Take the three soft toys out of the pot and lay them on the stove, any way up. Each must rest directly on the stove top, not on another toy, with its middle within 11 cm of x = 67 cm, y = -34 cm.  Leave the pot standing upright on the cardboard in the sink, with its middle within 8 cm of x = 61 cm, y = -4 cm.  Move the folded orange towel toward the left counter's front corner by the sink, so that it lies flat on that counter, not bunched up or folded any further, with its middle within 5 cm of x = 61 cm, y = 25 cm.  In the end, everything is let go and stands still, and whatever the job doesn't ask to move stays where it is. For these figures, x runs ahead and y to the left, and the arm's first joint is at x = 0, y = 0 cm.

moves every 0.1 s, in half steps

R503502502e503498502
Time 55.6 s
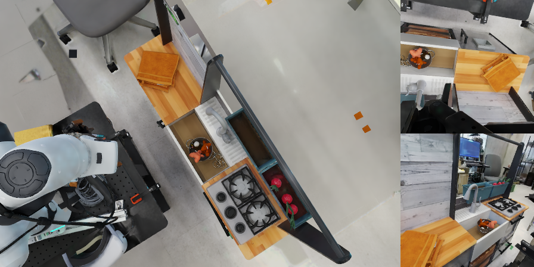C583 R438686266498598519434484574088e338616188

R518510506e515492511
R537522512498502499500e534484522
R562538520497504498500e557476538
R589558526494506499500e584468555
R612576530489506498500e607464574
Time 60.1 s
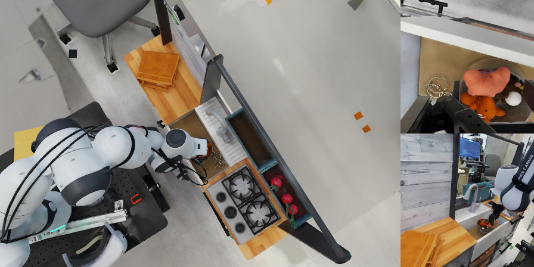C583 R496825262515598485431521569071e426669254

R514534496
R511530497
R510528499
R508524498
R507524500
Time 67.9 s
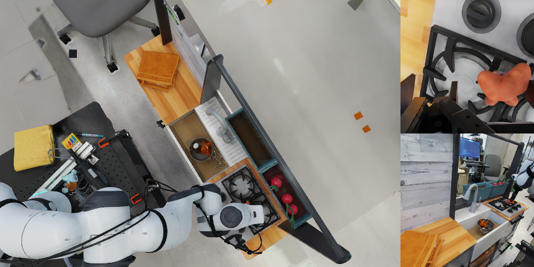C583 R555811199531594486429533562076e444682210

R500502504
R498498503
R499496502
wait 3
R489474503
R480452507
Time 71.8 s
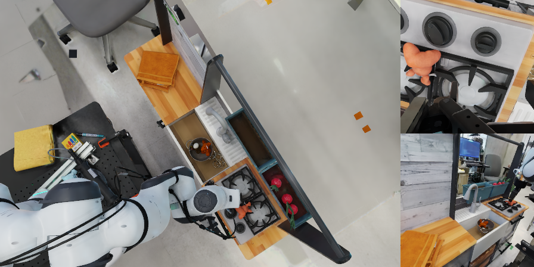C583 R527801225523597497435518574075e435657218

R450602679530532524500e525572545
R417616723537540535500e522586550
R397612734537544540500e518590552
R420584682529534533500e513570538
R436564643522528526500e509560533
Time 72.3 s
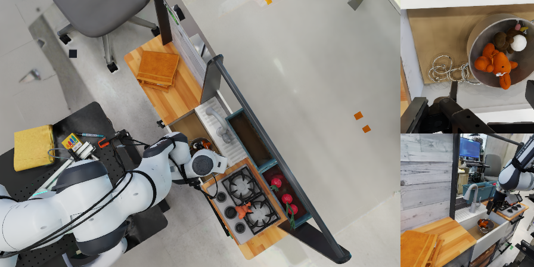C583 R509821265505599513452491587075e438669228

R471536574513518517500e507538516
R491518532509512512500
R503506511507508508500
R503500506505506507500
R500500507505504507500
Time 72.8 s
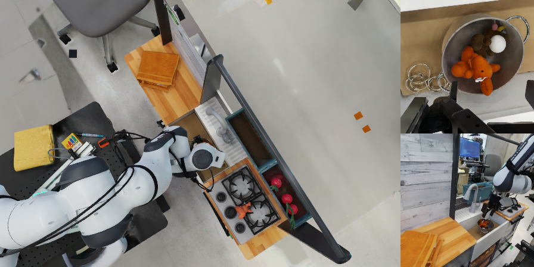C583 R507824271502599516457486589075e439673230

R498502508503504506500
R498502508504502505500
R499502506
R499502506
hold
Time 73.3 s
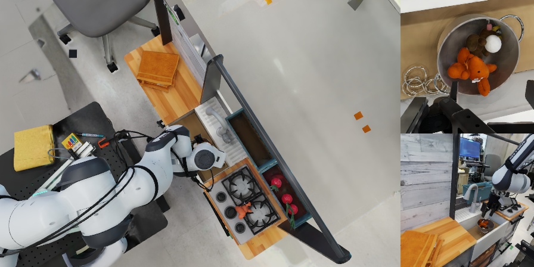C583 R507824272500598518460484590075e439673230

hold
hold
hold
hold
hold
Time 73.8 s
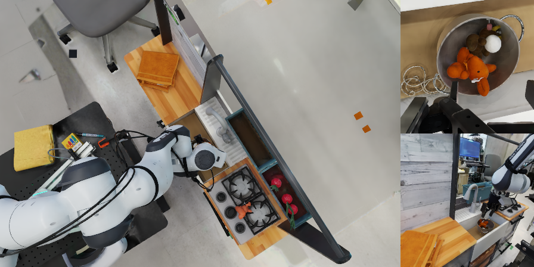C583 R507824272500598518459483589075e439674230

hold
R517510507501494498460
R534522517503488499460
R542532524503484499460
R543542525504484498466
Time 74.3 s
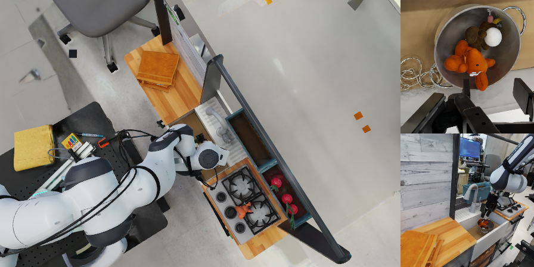C583 R510825274498598519454482587047e440677230

R532536516501490498475
R521528508501494498485
R511528504498496499495
R507528504
R506530506
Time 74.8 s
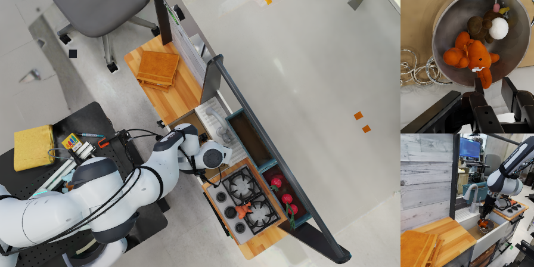C583 R513830276498598521452481585027e441684230

R504532505
R504528505
R504526505
R504524505
R504524505
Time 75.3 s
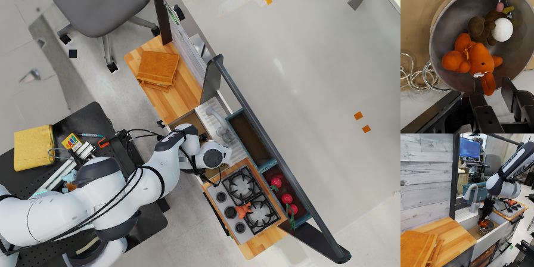C583 R513835277498598522452480585027e441688230

R504520505
R502516501
R500510500
R498506499
R498504499
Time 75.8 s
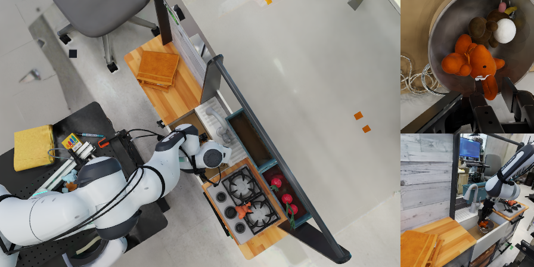C583 R513836277498598522452480585027e441690230

hold
hold
hold
hold
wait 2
R501502498498502499473
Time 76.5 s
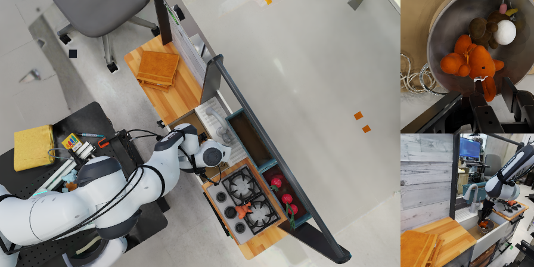C583 R512837277498598521449481584026e441690230

R502502497498504499473
R503500495498504499477
R503500495499502497484
R502500497499502497486
R501500498501500498486
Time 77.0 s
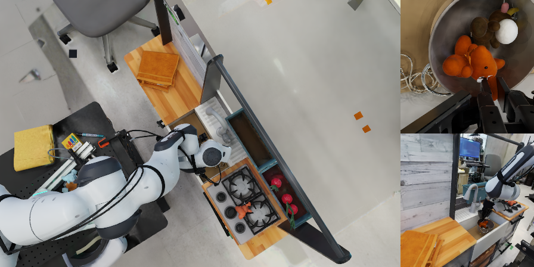C583 R513837277498598520451482585014e441690230

R498500499500500500486
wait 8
R499474497
R500450493
R497418489
R496392484
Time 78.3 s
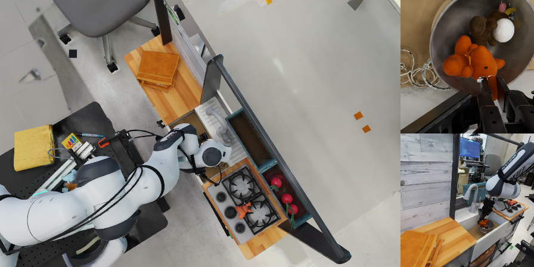C583 R514833277500598520450482585014e441686230

R491376479
R486370473
R479372449
R471376426500500507490
R474380402500500507490
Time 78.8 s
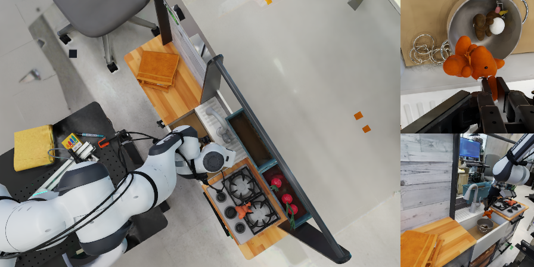C583 R516813270502598519451484586014e439669226

R478382390502498508490
R501404403499496502490
R521428420496496495490
R537450440493494492490
R550472453490494490490
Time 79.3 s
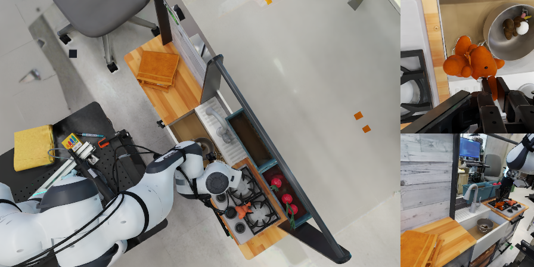C583 R521800252505599516453488587014e436657218

R566486457489494487490
R582492458488496484490
R568496475493496489490
R573504478494496487490
R581510475492498486490
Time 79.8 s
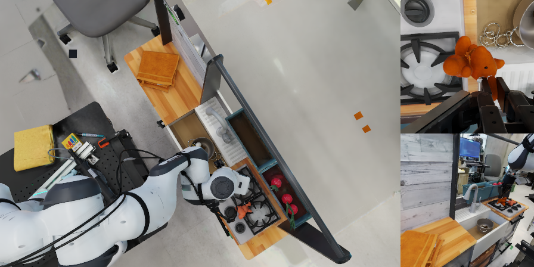C583 R531797244513599510452498587014e436659218

R595512467489498482490
R578512478492498486490
R580514477492500486490
R586512476490500485490
R587512474490500485490
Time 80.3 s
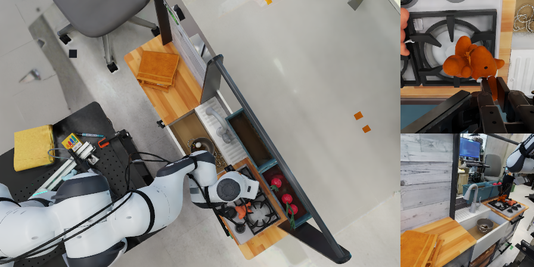C583 R544797237522598504451507587014e439665220

R581516475492500486490
R573520478493500489490
R566528478495500493490
R561534478497500494490
R554540478
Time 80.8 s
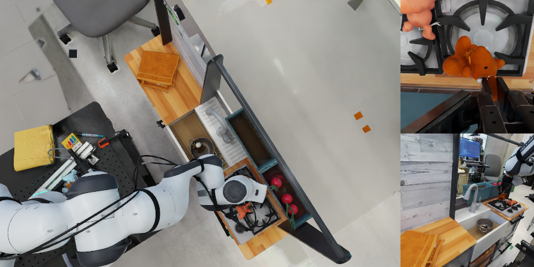C583 R554800232527596500452514587014e441673220

R550544478
R537534484
R528524488
R519514495
R514506499
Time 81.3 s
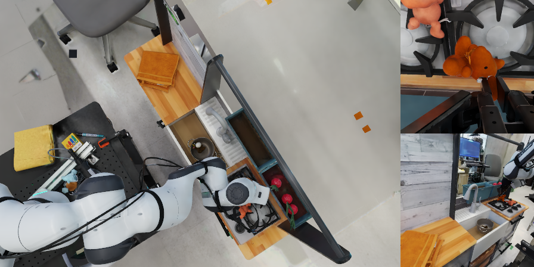C583 R558804229529596499454515587014e443680219

R512504500501498503522
R507504500501498505522
R507506500501498503521
R504506500501498503512
R502506501
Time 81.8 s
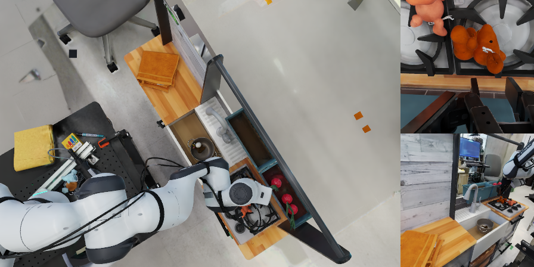C583 R559804229528596499453514587036e443681219

R501504503
hold
hold
hold
hold
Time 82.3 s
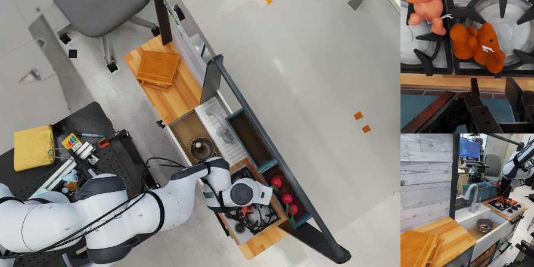C583 R560805229527596500452514587036e443681219

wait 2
R487474502
R480448502
R456420523500500500533
R430398541500500500533
R420402546500500500529
R416414546499502502520
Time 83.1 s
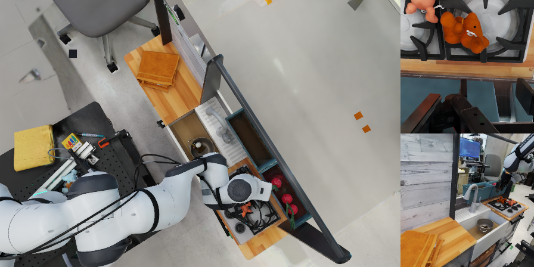C583 R556794235528596501450513586062e441671220

R430442524499504502511
R447466504500506500500
R464482491498508499500
R474490485499508497500
R482492487499508497500
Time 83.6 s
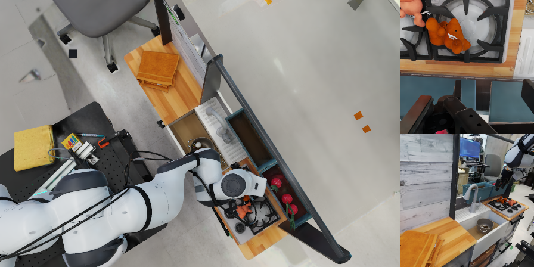C583 R550789238526596501449512585068e438663222

R485490489499508497500
R487490490498508499500
R487492495
R491496499
R494500503
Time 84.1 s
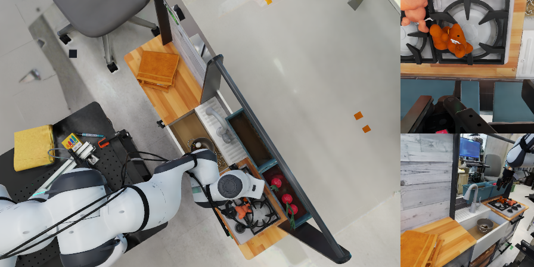C583 R548788237527596500453513587068e437660223

hold
R503504499
R505502499
R505502499
R504502500
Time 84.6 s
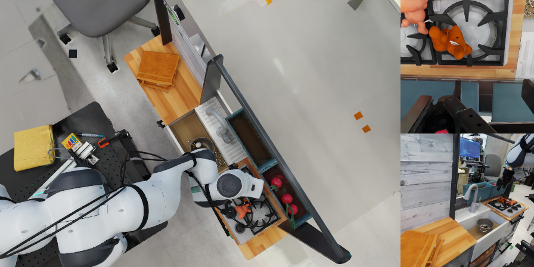C583 R548788237527596500453514587068e436660223

R506502501
R506502501
R506502501
R506502501
R501506505e502506501
R491518520503506502500e502510508
R473536538506516506500e501514522
R453558561508528509500e500522537
R431580580511538513500e498528552
R413594591510546515500e495532564
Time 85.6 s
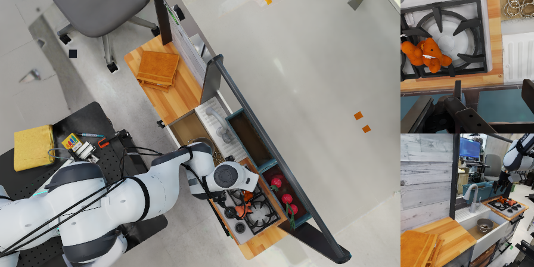C583 R541795246523597500464508593068e436662228

R402600593509552517500e492536574
R394602591508558518500e487538578
R388600585506562517500e482538580
R385598574503564515500e479538580
R387592564501562514500e475536576
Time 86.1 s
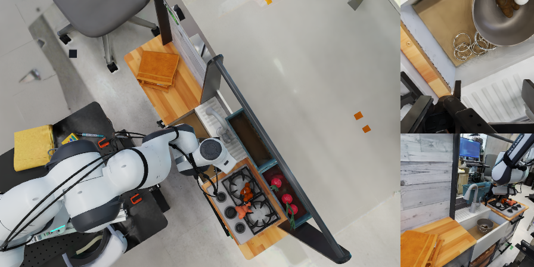C583 R521813264512599498499502600068e434669241

R391584552497560512500e473534570
R403572541497556510500e473530563
R416560530497548510500e475526555
R432546518496540507500e479520544
R454532508497528505500e486514529
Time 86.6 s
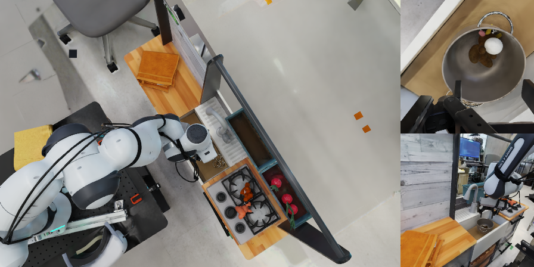C583 R505825272506600493528505596068e429674252

R470518499498518503500e491508516
R482510494500512504500
R489506491501508503500
R490504494501506503500
R489506496500504504500
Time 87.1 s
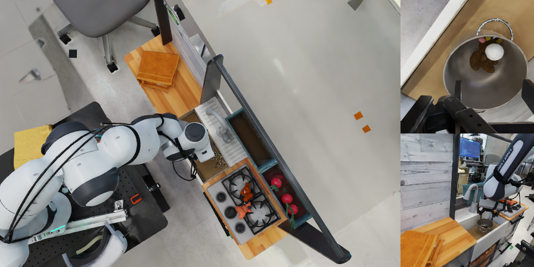C583 R504826272506600492532505595068e429675253

R488506497500504504500
R488504497
R491504499
R494502499
hold
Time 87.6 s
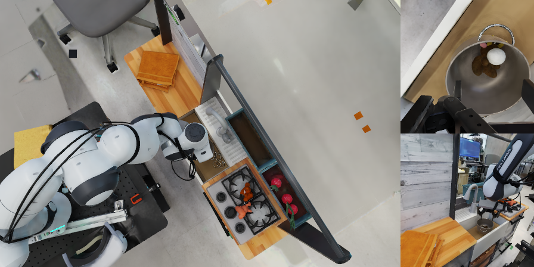C583 R502827272504600492534506594068e428675253

hold
hold
hold
hold
hold
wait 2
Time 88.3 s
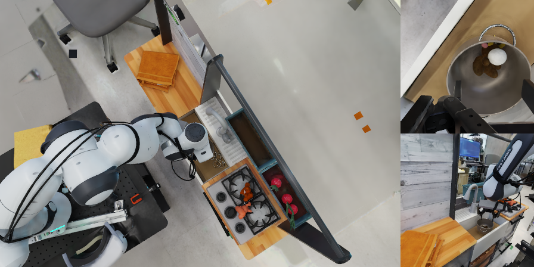C583 R502827272504600492534506594068e429675253

R503506502505486503494
R507510504508474507494
R509516505510464510500
R511520504513460514500
R516520505514458515500
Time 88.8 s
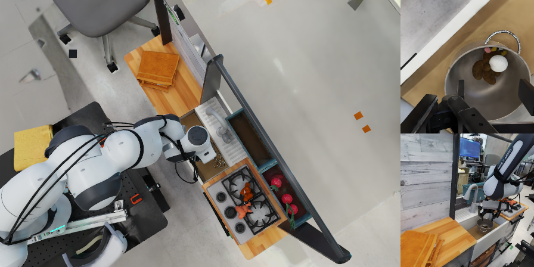C583 R502828272499600495516505599062e431676250

R519520507515456513500
R521520508514456512500
R520522509514456512500
R519516511509468508500
R517512510508482502500
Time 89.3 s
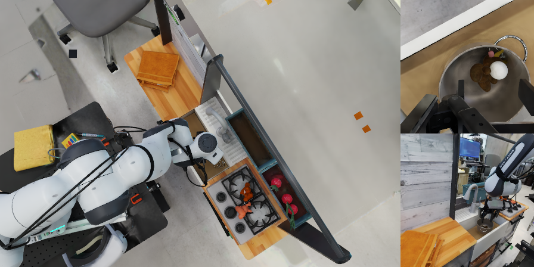C583 R503831271491600501491498600062e436680242

R516518512504490500500
R514526512
R512534511
R511540509
R512542507
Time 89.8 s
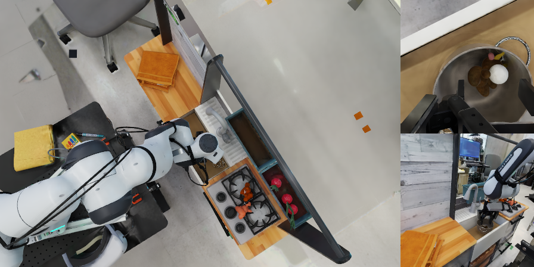C583 R502836272490599502488497599062e437684241

R513542505
R515540506
R516536509
R516528509
R516524509
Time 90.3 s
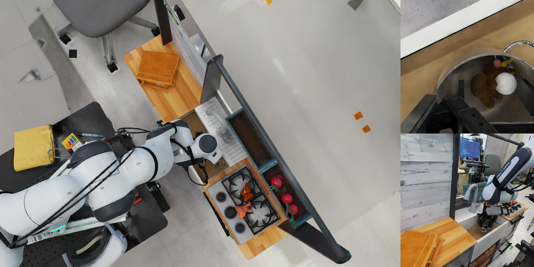C583 R502842272490599501488497599062e437690241

R516522509
R516522509
R516522509
R514516508
R511510504
